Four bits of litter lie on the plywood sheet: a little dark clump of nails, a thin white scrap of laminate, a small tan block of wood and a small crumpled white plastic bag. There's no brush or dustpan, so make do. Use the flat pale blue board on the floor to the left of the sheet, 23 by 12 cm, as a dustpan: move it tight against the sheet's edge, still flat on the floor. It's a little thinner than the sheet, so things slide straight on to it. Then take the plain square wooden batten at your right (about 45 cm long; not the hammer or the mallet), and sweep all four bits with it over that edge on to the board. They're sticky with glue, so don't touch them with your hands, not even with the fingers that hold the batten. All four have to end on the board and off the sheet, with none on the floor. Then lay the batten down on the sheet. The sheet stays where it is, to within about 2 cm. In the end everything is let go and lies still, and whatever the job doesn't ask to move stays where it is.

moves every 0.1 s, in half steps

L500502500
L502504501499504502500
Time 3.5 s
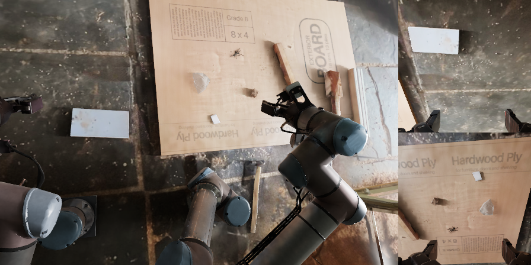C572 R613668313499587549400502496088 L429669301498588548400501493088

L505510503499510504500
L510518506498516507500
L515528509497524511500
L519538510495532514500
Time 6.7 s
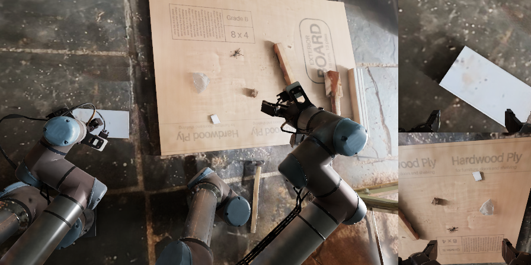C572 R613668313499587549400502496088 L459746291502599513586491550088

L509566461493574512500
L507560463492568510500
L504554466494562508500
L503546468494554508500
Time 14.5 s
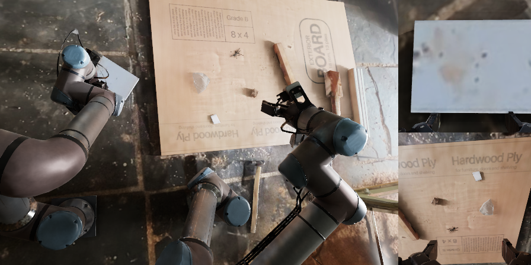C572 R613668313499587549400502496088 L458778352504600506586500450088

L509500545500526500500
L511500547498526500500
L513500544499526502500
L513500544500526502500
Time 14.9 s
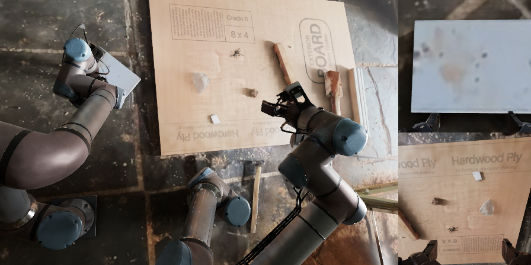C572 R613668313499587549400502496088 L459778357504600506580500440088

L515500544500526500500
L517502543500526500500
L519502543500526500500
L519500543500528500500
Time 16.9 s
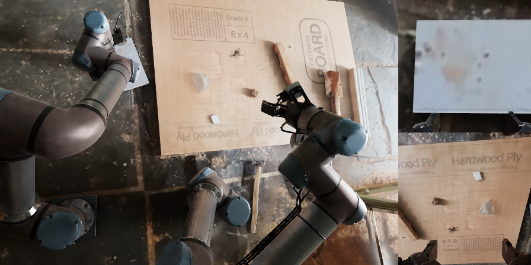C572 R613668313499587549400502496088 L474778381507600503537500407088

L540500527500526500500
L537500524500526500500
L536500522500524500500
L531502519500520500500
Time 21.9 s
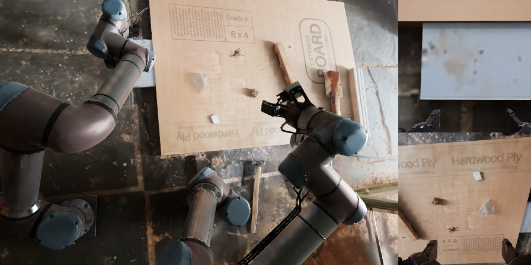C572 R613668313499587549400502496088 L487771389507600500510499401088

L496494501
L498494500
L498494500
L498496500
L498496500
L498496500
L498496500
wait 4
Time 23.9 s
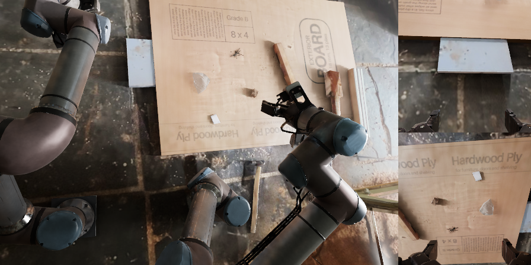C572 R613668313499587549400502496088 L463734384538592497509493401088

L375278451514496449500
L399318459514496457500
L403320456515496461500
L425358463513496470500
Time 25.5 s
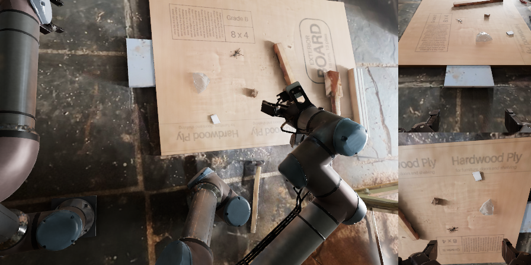C572 R613668313499587549400502496088 L444701376561579506510500401088

R556510534493496496500
R594518555488494495500
R634530576484492492500
R674548595479490491500
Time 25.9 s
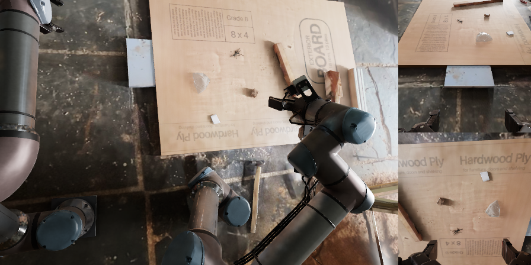C572 R623670319500589545400503493088 L444701376561579506510500401088

R708570609475488490500
R670560588480490493500
R690582593478488493500
R711608594476486494500
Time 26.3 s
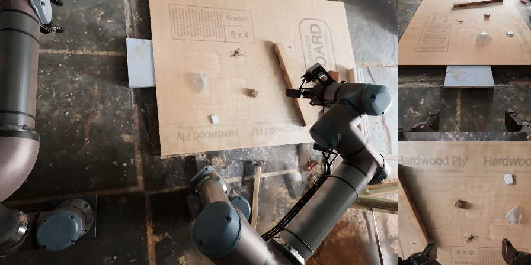C572 R645678331501593537401506488088 L444701376561579506510500401088

R671592575480488495500
R697622579476486494500
R715652579474484494500
R673628560479486497500
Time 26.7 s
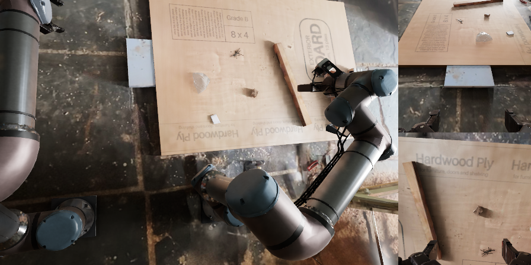C572 R668692340501596527402507482088 L444701376561579506510500401088

R692658560477484497500
R698682552475482498500
R658650539481486498500
R665674534479484499500
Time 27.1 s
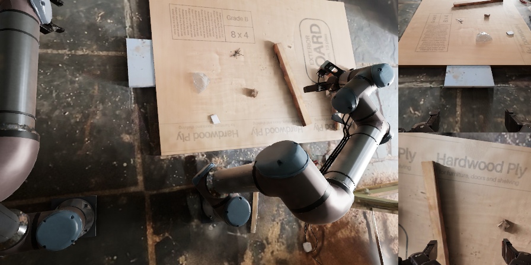C572 R691711347501598518403505475088 L444701376561579506510500401088

R661686526480484501500
R660700520478484501500
R623660513484486502500
R609650506484488502500
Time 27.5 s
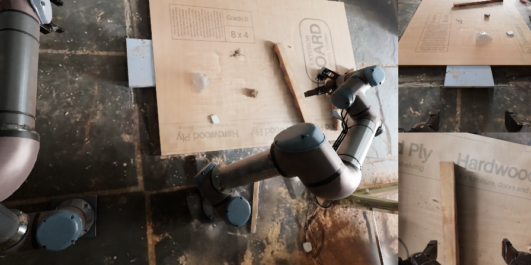C572 R708732350499599510405503468088 L444701376561579506510500401088

R587630503488490503500
R568604500490492502500
R547572499492494502500
R529544499
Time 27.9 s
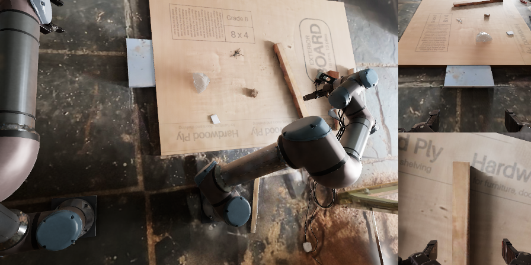C572 R717745350498600506406500465088 L444701376561579506510500401088

R516524500
R508512500
R506506499
R502504500
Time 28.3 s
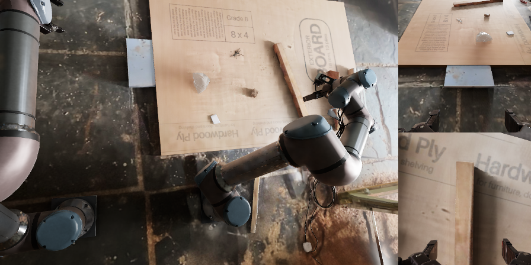C572 R718747350498600505407500464088 L444701376561579506510500401088

hold
hold
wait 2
R499508506502500500480
R499516511502500500480
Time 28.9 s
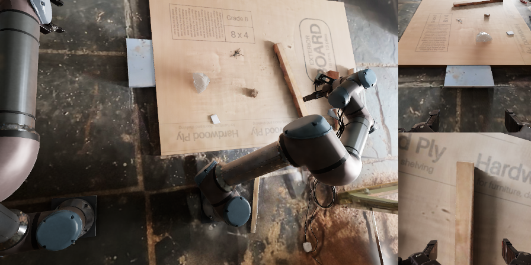C572 R719748350498600505407500464088 L444701376561579506510500401088

R498526517502500500480
R495532520
R493536522500500500490
R494538524
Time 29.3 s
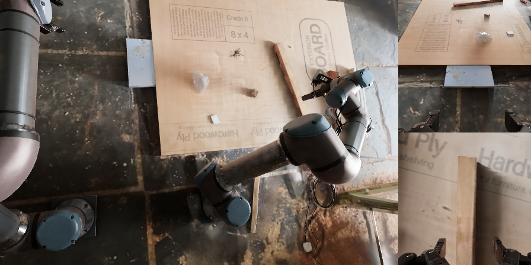C572 R718751352498600505407500464067 L444701376561579506510500401088

R494538524
R496538526
R496536524
R496536524
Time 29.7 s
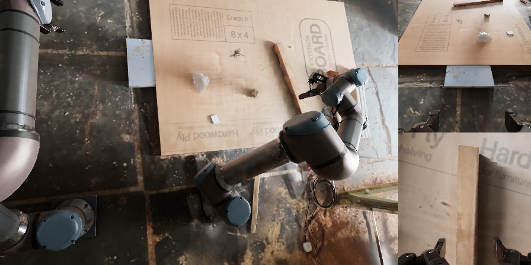C572 R718756355498600505407500464068 L444701376561579506510500401088

R496528517
R498528515
R499528511
R498526509
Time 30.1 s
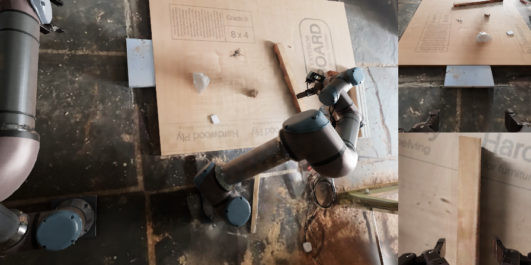C572 R718759357498600505407500464068 L444701376561579506510500401088

R499526506
R499526504
R497526503
R496524501
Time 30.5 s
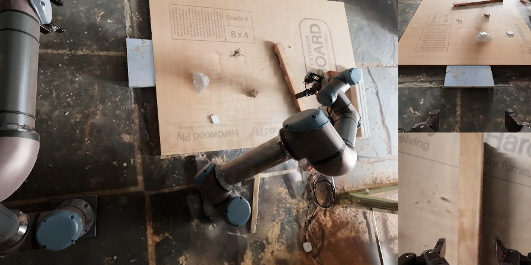C572 R718762357498600505407500464068 L444701376561579506510500401088

R496522501
R498520500
R498518500
R498518500
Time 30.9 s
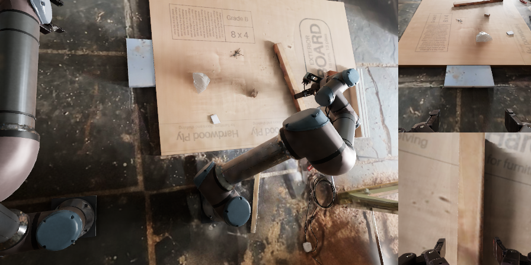C572 R718764358498600505407500464068 L444701376561579506510500401088

R498516500
R498514500
R498512499
R498512499
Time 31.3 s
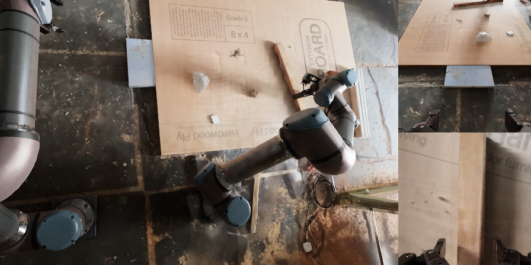C572 R718766358498600505407500464068 L444701376561579506510500401088

R498512499
R498510499
R498510500
R498510500
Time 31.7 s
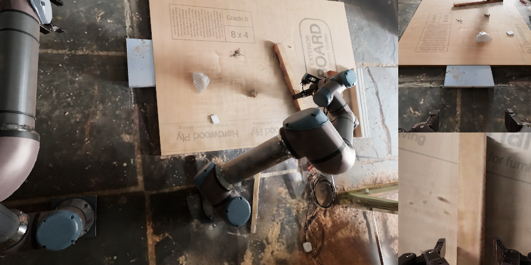C572 R718767358498600505407500464068 L444701376561579506510500401088

R498510500
R498510499
R498510499
R498510499
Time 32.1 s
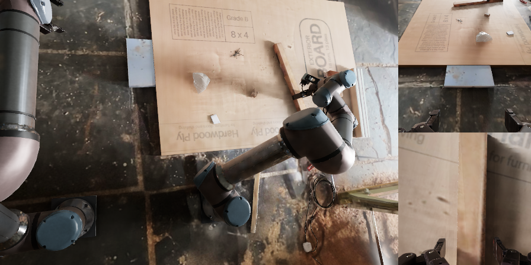C572 R718768358498600505407500464068 L444701376561579506510500401088

R498510499
R498510500
R498508500
R498506500
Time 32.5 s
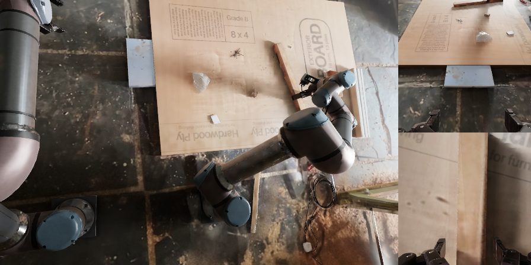C572 R718769358498600505407500464068 L444701376561579506510500401088

R498504500
hold
hold
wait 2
R498500499500502500460
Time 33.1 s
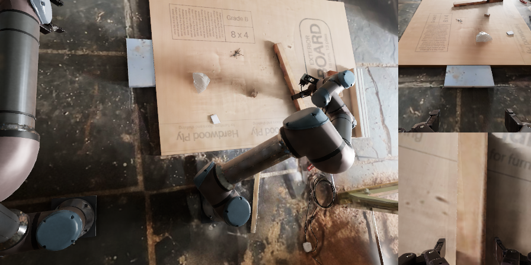C572 R717769358498600505407500464068 L444701376561579506510500401088

R500500498500502500460
R500500500500502500460
hold
R500498500500500500460
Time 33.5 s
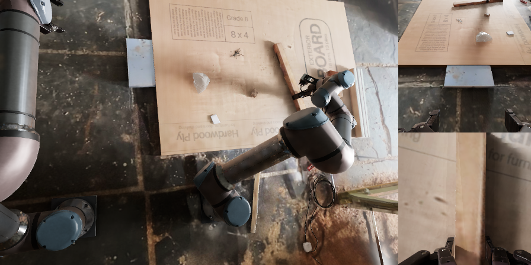C572 R717770357498600505406500465042 L444701376561579506510500401088

R500498500500500500460
R500498500500500500460
R500498500500500500460
R502498500500500500460
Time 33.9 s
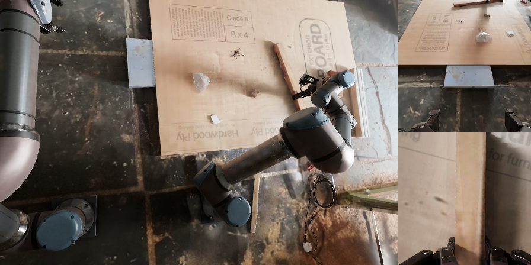C572 R717770357498600505406500465040 L444701376561579506510500401088

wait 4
R502488500
R502478500
R502470500
R502460501
R502454501
